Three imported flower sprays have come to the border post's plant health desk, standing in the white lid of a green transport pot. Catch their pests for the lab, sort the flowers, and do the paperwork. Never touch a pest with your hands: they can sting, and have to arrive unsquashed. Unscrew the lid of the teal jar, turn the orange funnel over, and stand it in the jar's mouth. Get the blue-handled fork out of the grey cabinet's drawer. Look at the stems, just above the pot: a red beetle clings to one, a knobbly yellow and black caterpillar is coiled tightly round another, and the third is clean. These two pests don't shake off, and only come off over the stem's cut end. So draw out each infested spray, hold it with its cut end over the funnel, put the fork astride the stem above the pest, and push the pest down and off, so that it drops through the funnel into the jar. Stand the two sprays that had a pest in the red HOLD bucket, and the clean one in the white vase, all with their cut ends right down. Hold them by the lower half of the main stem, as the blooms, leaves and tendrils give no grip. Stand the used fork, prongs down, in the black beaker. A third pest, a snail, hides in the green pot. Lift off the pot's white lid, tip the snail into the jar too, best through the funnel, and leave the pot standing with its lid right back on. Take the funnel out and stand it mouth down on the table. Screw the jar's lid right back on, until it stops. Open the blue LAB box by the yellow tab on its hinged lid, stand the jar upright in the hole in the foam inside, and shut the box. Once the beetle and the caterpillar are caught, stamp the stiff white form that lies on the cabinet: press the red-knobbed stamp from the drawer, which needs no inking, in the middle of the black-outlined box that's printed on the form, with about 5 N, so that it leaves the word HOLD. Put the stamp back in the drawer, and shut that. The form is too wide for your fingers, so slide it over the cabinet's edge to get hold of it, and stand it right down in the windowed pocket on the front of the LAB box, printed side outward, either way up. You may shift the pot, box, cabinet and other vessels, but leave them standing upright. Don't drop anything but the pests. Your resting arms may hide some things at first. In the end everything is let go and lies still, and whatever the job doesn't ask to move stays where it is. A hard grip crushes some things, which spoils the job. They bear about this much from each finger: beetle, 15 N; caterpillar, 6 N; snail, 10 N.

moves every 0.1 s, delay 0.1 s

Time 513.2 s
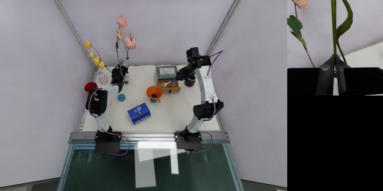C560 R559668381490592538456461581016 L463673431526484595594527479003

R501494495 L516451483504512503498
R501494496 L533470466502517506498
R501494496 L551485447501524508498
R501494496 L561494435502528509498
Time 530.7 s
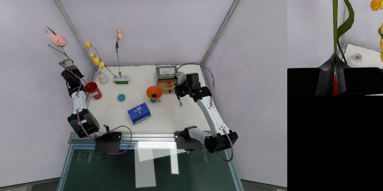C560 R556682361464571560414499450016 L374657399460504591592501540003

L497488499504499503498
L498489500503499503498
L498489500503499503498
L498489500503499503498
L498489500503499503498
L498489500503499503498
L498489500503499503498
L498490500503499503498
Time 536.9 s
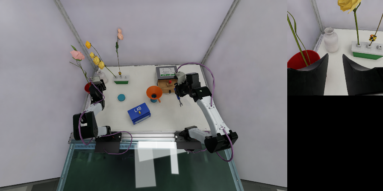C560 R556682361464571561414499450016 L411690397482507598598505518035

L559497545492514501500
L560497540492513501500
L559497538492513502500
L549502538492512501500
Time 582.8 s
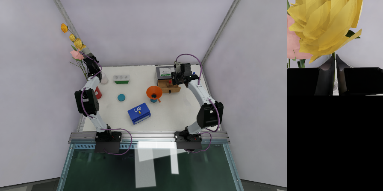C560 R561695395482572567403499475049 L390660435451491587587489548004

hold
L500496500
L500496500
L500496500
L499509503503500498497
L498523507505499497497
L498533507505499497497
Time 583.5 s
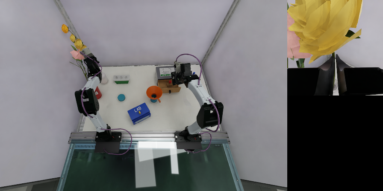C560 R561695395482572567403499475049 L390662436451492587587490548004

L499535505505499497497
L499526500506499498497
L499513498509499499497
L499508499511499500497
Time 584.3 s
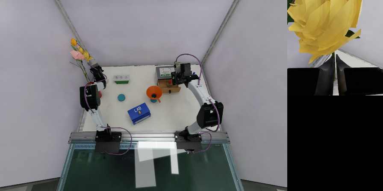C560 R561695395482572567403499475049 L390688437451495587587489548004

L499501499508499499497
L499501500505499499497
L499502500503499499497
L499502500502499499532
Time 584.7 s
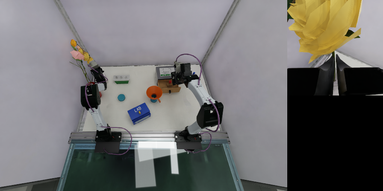C560 R561695395482572567403499475049 L390689437451490587587487547004

L499502500502499498532
L499501499502499498527
L498498499
L498495499503499499500
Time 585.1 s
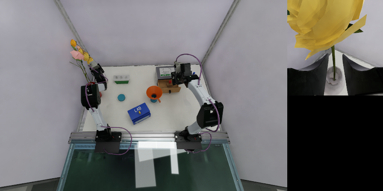C560 R561695395482572567403499475049 L390690437451491587587487548035

L498495499503499499500
L499495499503499499500
L499495499503499499500
L499495499503499499500
L499491498501499500500
L500487496500500502500
L500487496
L499487496
R497511507 L508479488504500500500
R493522514500498500500 L516471481507501499500
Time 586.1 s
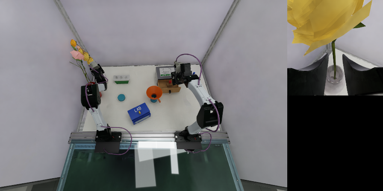C560 R561695395482572567403499475049 L390692436451493587587488548035

R493537520500499499500 L520465470507500500500
R495548522500501498500 L521453466509499502500
R495550519 L520451464508499502500
R495546517 L517458462506498501500
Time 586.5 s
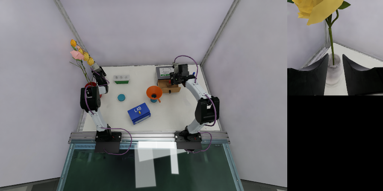C560 R560704401482573566403499475049 L397692429454496589588489546035

R493526522504501500500 L513462459504501502500
R493509526507501500500 L511466457503505502500
R494499520506501500500 L530473467501515503500
R496494514505501500500 L554479478501524504500
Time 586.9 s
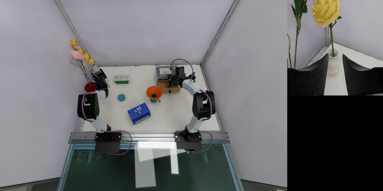C560 R559715406482573566403499475049 L402684416456493590590489543035

R497491509504501500500 L575488491500534505512
R498492506504501500500 L589498496498541506512
R498495504 L593498501499545506519
R498496503 L592492503500547507511
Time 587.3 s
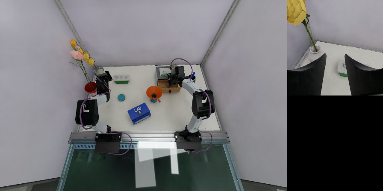C560 R558714408481571568403499475049 L422683413485493599599492514047

R500500496500501500500 L592489500502549506517
R502503490497501500500 L594491498502551506510
R502503490 L593491497502552506517
R502503490 L593494494502552506511
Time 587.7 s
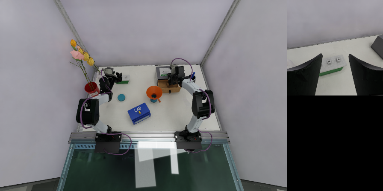C560 R558713409481570569403499475049 L447684413531495595595496469066

R503503490 L592494490502553506512
R503503490 L591495487503553505505
R503503491 L590495484503551504500
R502503492 L588496481502549504500
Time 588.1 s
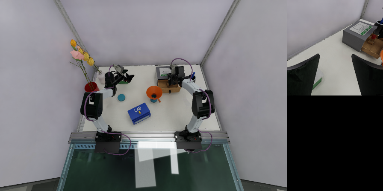C560 R558714408481571568403499475049 L474685412573497569569499427079

R502502492 L580496480502541503500
R503502492 L571495481502535502500
R503502492 L554496485501524502500
R502502492 L541496490501517501500
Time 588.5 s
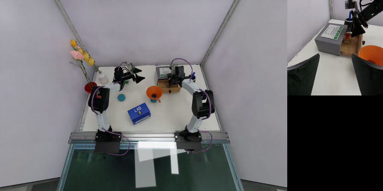C560 R558714408481571568403499475049 L499686407594498534534501406079

R502502492 L522494495500509501500
R502502492 L510493499501505500500
R503502492 L503492501
R502502492 L502492502
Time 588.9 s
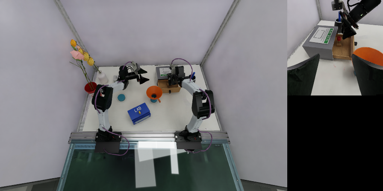C560 R558714408481571568403499475049 L507687404597499523523500403079

R502501493 L498490503501498500500
R501499494 L493489504501496501500
R502499494 L493489504501496501500
R502499495 L494489503501496501500
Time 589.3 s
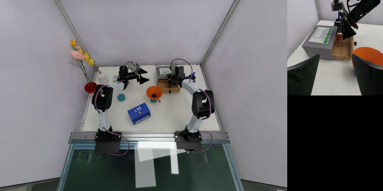C560 R558715407482572567403499475049 L507687403597500523523500403079

R502499495 L494487503502497500500
R501499495 L494486503502497500500
R501499495 L494486503502497500500
R501499495 L494486503502497500500
R501499495 L495486503502497500500
R501499495 L495485503502497499500
R501499495 L494485503502497499500
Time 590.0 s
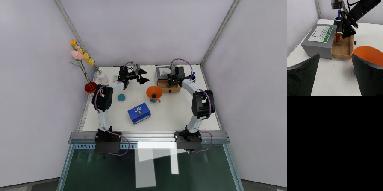C560 R558715407482572567403499475049 L507688403597501523523499403079

R501497496 L494485503503497499500
R501496498 L495485503503497499500
R501497500 L495485503503497499500
R501498500 L494485503502497499500
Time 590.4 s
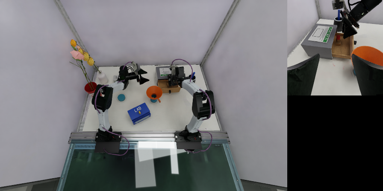C560 R559715406482572567403498475049 L507688403597501523523499403079

L494485503503497499500
L495485503502497499500
R497505505502499501500 L495485503503497499500
R493511510504498503500 L494485503503497499500
R490514513506497503500 L494485503503497499500
R487514517508497503500 L495485503502497499500
R486515520508497503500 L495485503502497499500
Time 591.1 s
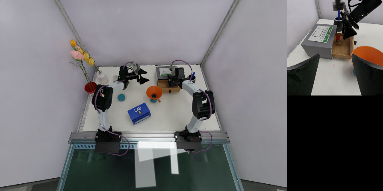C560 R558716406481571568403498475049 L507688403597501523523499403079

R486518521508497504500 L495485503502497499500
R486520520507497504500 L494485503503497499500
R487520519507497503500 L494485503503497499500
R488514516506497503500 L495485503503497499500
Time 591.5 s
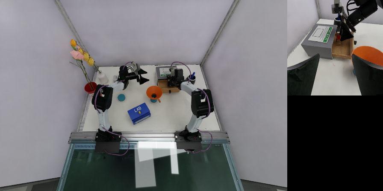C560 R557720410480566572403498475049 L507688403597501523523499403079

R489509513504497502500 L495485502503497499500
R490507509503497502461 L496485502503497499500
R490507507502497502461 L496485502503497499500
R490508506501497502472 L496485501502498499500
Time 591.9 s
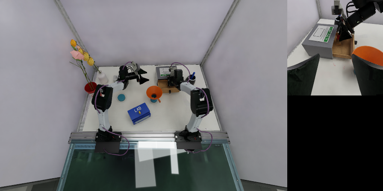C560 R557721412480563575403499475031 L507688404597501524524499403079

R490509505501497502488 L496485501502498499500
R491509505500497502488 L496485501503498499500
R491509505500497502488 L496485501503498499500
R492501496499497501490 L496485501503498499500
R493492487499497501490 L496485501503498499500
R493474489500498501490 L496485501503498499500
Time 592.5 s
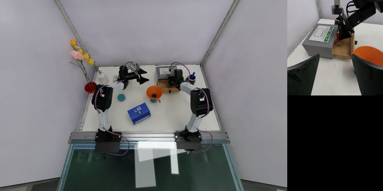C560 R556721412479563575403498474024 L507688404597501524524499403079

R492454494503498502490 L496485501503498499500
R496442499504500501490 L497486501502498500500
R501436503505503499490 L498490501
R500437500504504499490 L499496500
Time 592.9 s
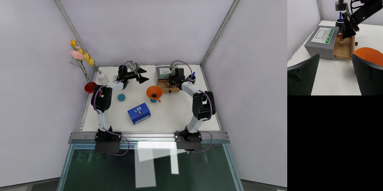C560 R556711409479563575403498474024 L506685404597500525525501403079

R498443495502505499490 L500502501
R494458510499505499490 L500504501
R491471527497504499490 L500504501
R490485552497505498490 L500503501
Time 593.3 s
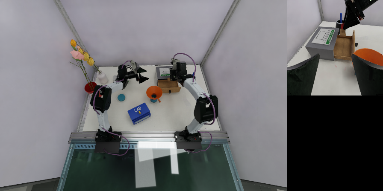C560 R556693410482560578403499478024 L506684404597499525525502403079

R490504566496505498490 L500503501
R490516566494508498490 L500503501
R490516561495509498490 L500503501
R490499549497512499490 L500503501
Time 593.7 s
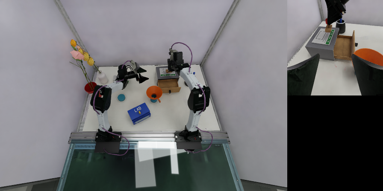C560 R553691430486562578401499483024 L506684404597499525525501403079

R490485540499513500490 L500503501
R493493523501512501490
R497509510501510501490
R501523499498507499490
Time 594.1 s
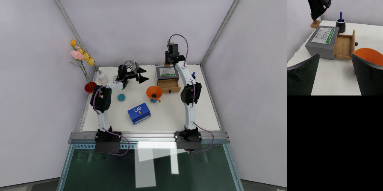C560 R550686443494560580400498493024 L506685404597500526526501403079

R500514501500505499490
R498491507506503500490
R496484509508502501490
R497489507505500501490
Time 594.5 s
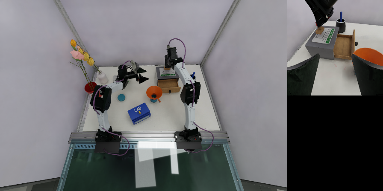C560 R551695441498565576400499498024 L506685404597500526526501403079

R499494505503500501490
R499494504
R499494504
R499494504
R499494504
R499494504
R499494504
R498494504
R498494504
R498494504
R499494504
R499494504
R499494503
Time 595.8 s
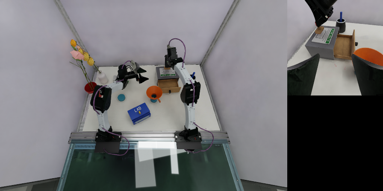C560 R551694441498564577400499498024 L506685404597500526526501403079

R499495503
R499495503
R499495503
R499495502
R499495502
R499495502
R499495502
R499495502
R499496502
R499496502
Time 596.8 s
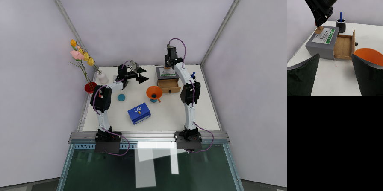C560 R551694442498564577400499498024 L506684404597500526526501403079

R499497501
R499497500
R500497500
R500498500
R500498500
R500498500
R500498500
R500497500
R499497500
R499498500
R500498501502499499490
R500499502504498498490
R501504501504498498490
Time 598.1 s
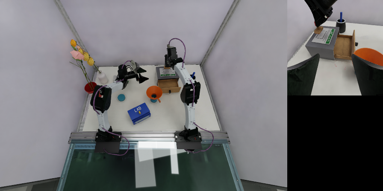C560 R551694442498563578400499498024 L506684404597500526526501403079

R501506501504498498490
R501501502504498498490
R500498503504498498490
R500497502504498499490
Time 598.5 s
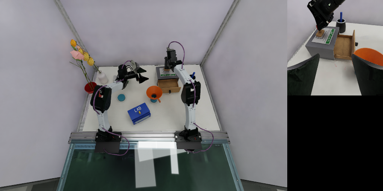C560 R551699441498563578400499498024 L506684404597500526526501403079

R501498501503498498490
R501499500503498498490
R500502500502498498490
R497505498501498498490
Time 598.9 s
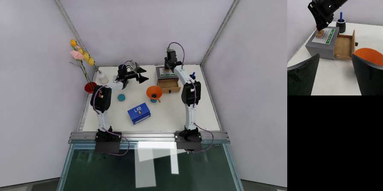C560 R551700442497561579400498498024 L506684404597500526526501403079

R494508497500497498490
R495508497500497498490
R495508497499497498490
R495507497498497497490
